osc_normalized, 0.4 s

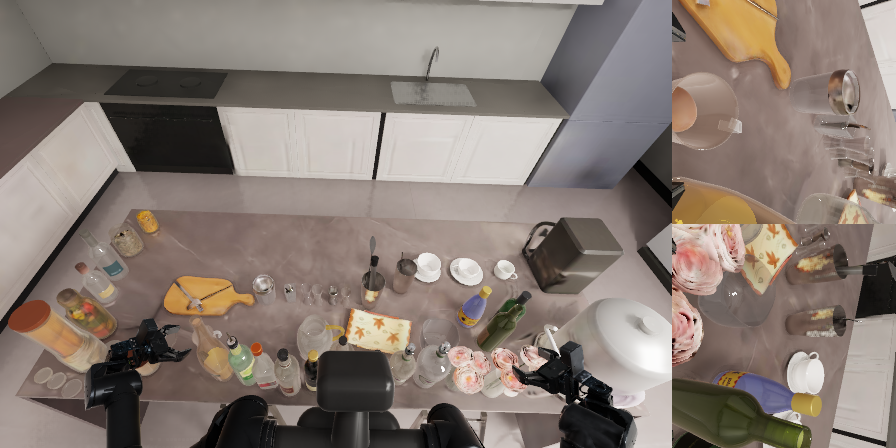R 251 -532 259, 71 41 -57, 49 -87 -3, 107. L 328 544 128, 53 -63 -57, -77 -64 -1, 92. Camera -115 47 1241, 67 -1 -74, 2 -100 3

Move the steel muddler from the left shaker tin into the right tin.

[0.000, 0.000, 0.000, 0.000, 0.000, 0.000, -1.00, 0.007, -0.008, -0.075, 0.000, 0.000, 0.000, -0.75]
